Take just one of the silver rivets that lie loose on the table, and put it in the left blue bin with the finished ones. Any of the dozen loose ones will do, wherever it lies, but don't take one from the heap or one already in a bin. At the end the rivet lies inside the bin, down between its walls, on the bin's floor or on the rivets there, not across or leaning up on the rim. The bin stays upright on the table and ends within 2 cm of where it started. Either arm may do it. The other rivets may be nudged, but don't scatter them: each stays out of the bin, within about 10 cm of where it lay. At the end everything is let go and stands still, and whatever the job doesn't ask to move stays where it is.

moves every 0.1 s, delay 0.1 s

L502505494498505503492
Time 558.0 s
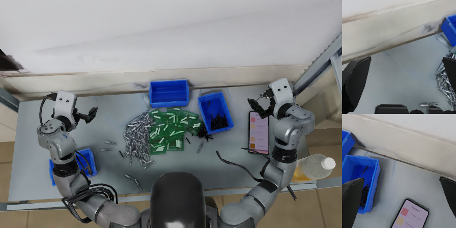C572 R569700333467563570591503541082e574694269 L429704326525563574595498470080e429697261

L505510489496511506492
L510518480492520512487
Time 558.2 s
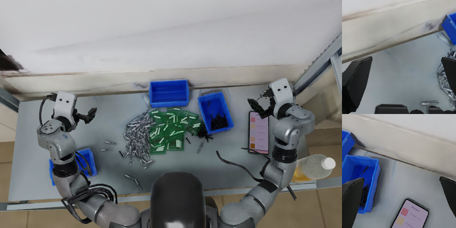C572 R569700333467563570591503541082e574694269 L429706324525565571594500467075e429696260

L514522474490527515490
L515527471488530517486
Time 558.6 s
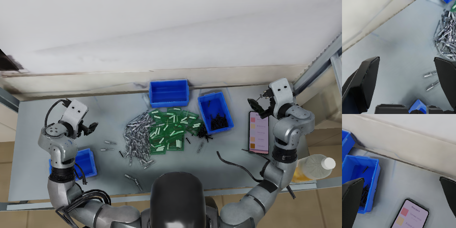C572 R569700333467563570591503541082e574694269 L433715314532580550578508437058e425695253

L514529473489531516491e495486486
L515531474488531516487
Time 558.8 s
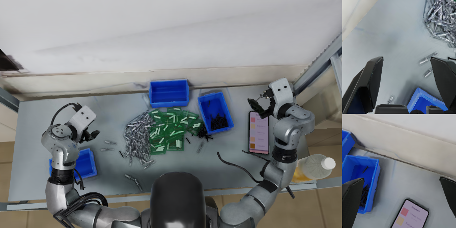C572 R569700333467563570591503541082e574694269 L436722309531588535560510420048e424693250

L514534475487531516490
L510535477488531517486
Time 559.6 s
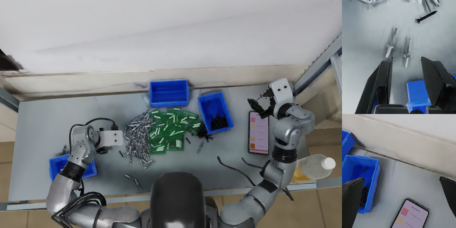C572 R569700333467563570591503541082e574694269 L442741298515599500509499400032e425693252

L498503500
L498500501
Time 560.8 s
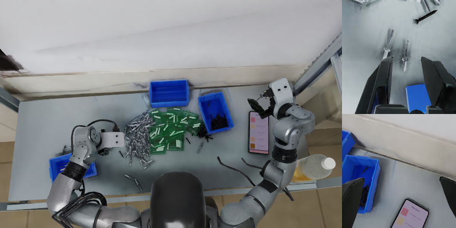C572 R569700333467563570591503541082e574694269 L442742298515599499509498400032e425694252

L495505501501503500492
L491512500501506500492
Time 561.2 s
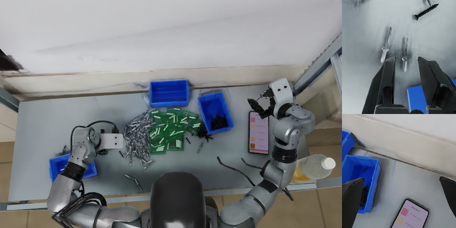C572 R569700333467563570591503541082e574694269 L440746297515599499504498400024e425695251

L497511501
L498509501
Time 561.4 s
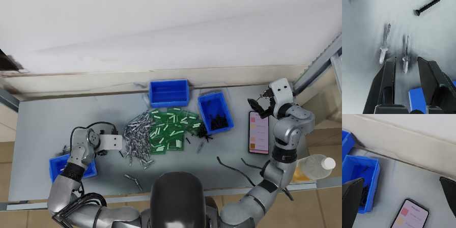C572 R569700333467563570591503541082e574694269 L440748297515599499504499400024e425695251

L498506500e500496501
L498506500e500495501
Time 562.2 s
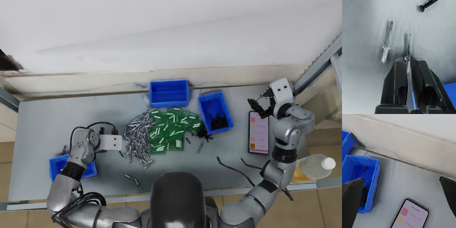C572 R569700333467563570591503541082e574694269 L439748298514599501502501400007e425694252

L501495498
L501486498
L500473497
L501463499
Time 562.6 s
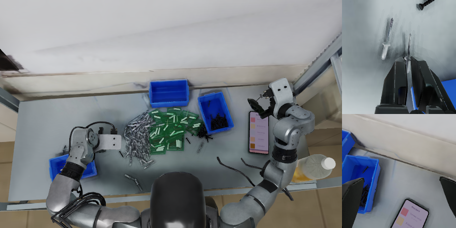C572 R569700333467563570591503541082e574694269 L438744298513599500503500400007e425692251

L502463500
L503466500
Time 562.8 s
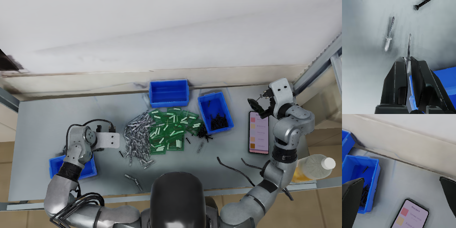C572 R569700333467563570591503541082e574694269 L438737298513599501503500400007e425690251

L502479499
L501490499e500492499
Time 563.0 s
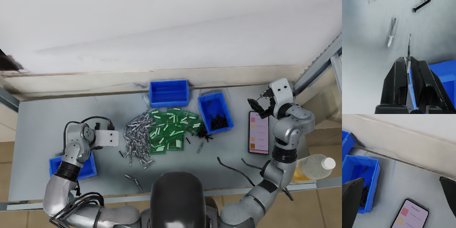C572 R569700333467563570591503541082e574694269 L439733298514599501503500400007e425688251

L501497499
L500500498
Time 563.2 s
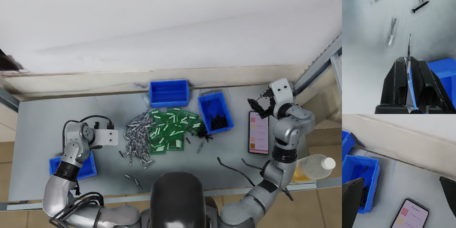C572 R569700333467563570591503541082e574694269 L439731298513599501503501400007e425687251

L500502497
hold
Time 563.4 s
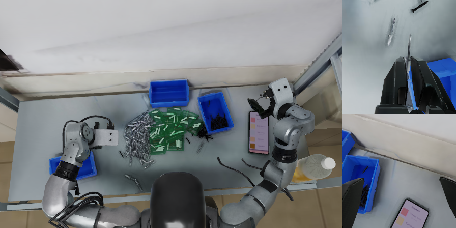C572 R569700333467563570591503541082e574694269 L439732298514599500503500400007e425687251

hold
hold
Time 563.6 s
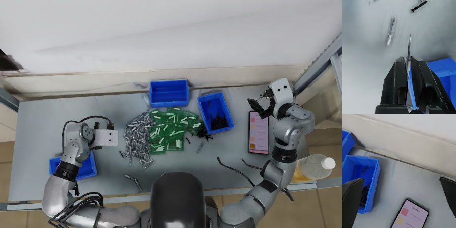C572 R569700333467563570591503541082e574694269 L439732298514599500503500400007e425687251

hold
hold
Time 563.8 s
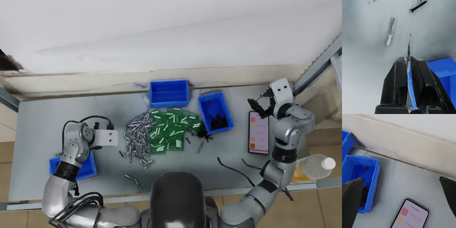C572 R569700333467563570591503541082e574694269 L439732297514599500504499400007e425687251

hold
L492495495500497500494
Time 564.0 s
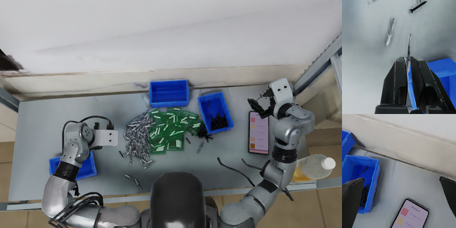C572 R569700333467563570591503541082e574694269 L439732297514599500504499400007e425686250

L483490489500495500494
L468487479500492500494
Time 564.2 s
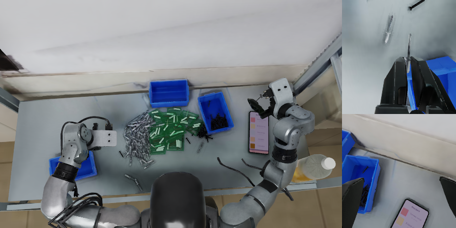C572 R569700333467563570591503541082e574694269 L435731295513599500507499400007e424684248

L459486473500491499494
L454497471501489498494
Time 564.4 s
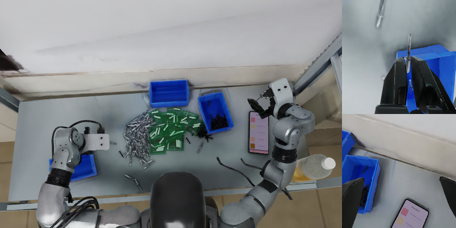C572 R569700333467563570591503541082e574694269 L425728288512599500515498401007e425678241

L456510472501489497494
L468526479501491497494
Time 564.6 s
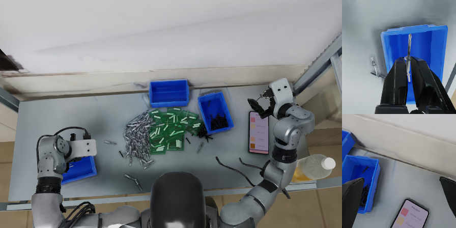C572 R569700333467563570591503541082e574694269 L420729284513599501520498402007e426675239

L479535486501492498494
L489535492500495499494
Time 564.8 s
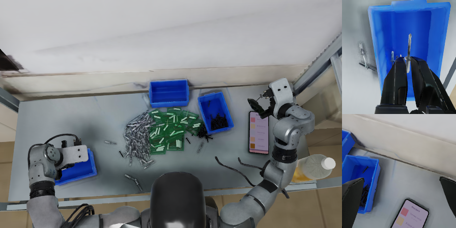C572 R569700333467563570591503541082e574694269 L415736281514599503525499403007e426675238

L494532495499497500494
L496522497
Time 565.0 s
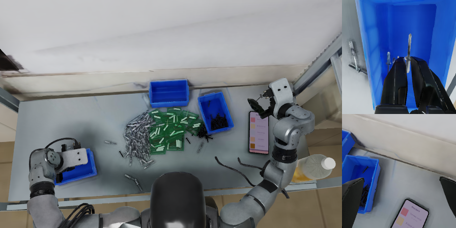C572 R569700333467563570591503541082e574694269 L416741281516599504526499403007e425677239

L495516497
L495509497
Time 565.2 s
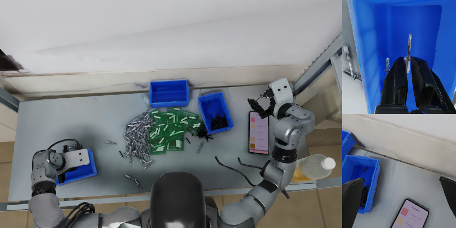C572 R569700333467563570591503541082e574694269 L415743281516599504526500404007e425678240

L495505496
L496502496
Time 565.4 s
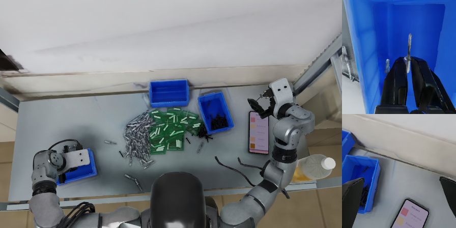C572 R569700333467563570591503541082e574694269 L415744281516599504526500404007e425678240

L496502496
L496502497
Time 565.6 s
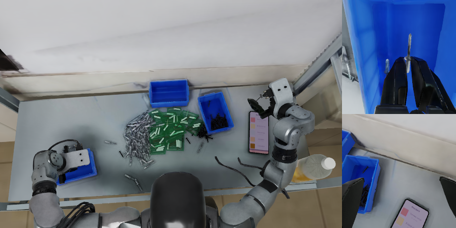C572 R569700333467563570591503541082e574694269 L415744281516599504526500404009e425678240

L496502496
L496502497
L496502497
L496502496
L496502496
L496502496
L496502497
L496502497
L496501497499500501517
L496501497499500501517
L497499497499500501512
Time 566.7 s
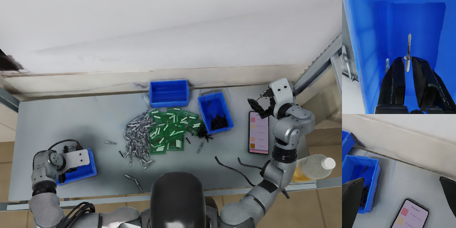C572 R569700333467563570591503541082e574694269 L415743281516599504526500403021e425678240

L496497496
L496484496
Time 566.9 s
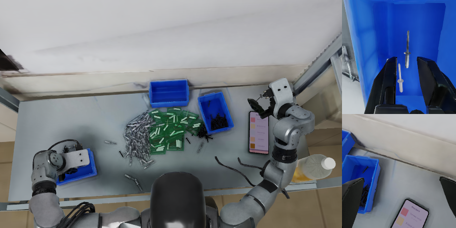C572 R569700333467563570591503541082e574694269 L415743281515599504526500403022e425677240

L497472497
L499460499
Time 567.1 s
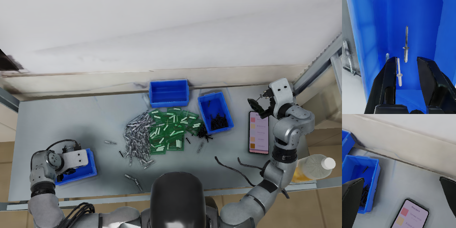C572 R569700333467563570591503541082e574694269 L414738281514599504526500403022e425676239

L501455499
L500463499
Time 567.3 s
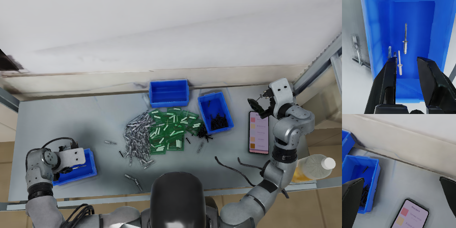C572 R569700333467563570591503541082e574694269 L414731281514599504525500403022e426673237

L499475499
L499488499
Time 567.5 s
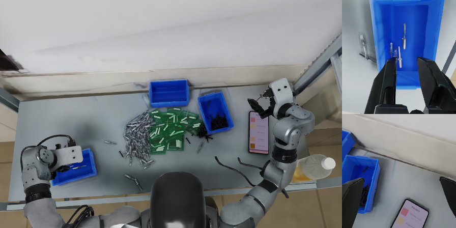C572 R569700333467563570591503541082e574694269 L414726281514599503525500403022e427672237

L498494499
L498498499
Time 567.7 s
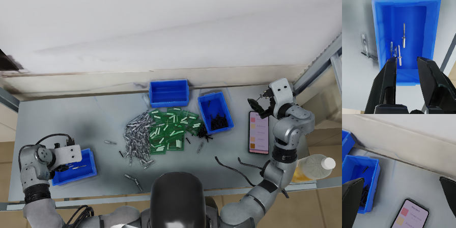C572 R569700333467563570591503541082e574694269 L414724281514599503525500403022e427672236

L498499499
L498499499
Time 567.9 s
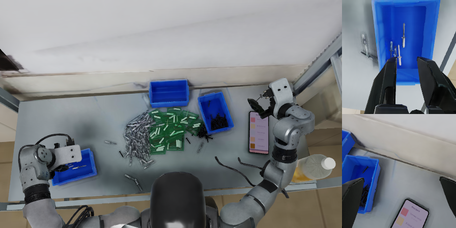C572 R569700333467563570591503541082e574694269 L414724281514599503526500403022e427672236

L498499499
L498499499
L498500499
L498500499
L498500499
L498500499
L498500499
L498500499
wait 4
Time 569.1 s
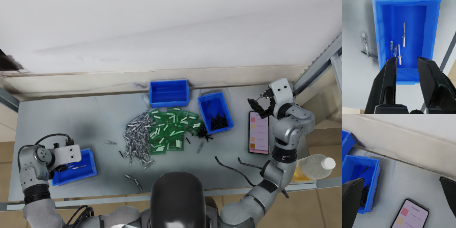C572 R569700333467563570591503541082e574694269 L414724281514599503526500403022e427672236

hold
hold
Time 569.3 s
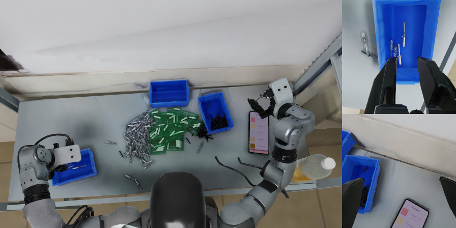C572 R569700333467563570591503541082e574694269 L414724281514599503526500403022e427672236

hold
hold
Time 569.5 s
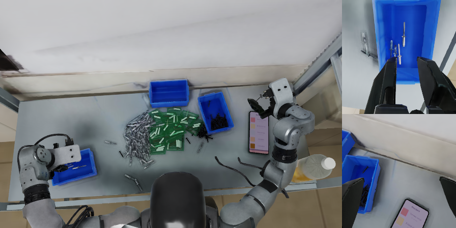C572 R569700333467563570591503541082e574694269 L414724281514599503526500403022e427672236

hold
hold
